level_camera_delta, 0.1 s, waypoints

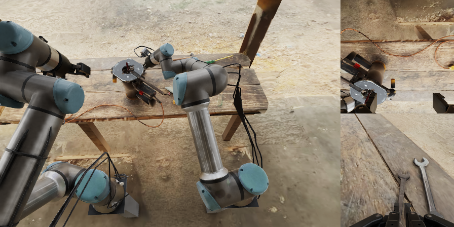R -199 913 961, -60 74 30, 42 -3 91, 11. L -367 535 523, 0 88 47, -100 2 -3, 88. Camera 947, 0 84 54, 100 0 0

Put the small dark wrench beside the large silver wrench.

R500500500500500500535
